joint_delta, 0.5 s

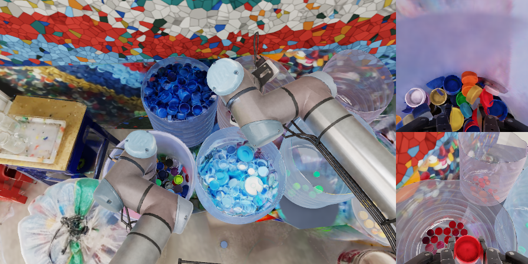R joints 103 -68 77 -102 -124 -95, 643 -246 306, 18 -53 -83, -95 -32 0, 34. L joints 52 -72 101 -103 -89 3, 478 181 117, -20 17 -96, 65 76 0, 38. Camera 299 41 1005, 37 -9 -92, -23 -97 0

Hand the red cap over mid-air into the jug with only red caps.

R497504507490495496466 L500500500500500500501
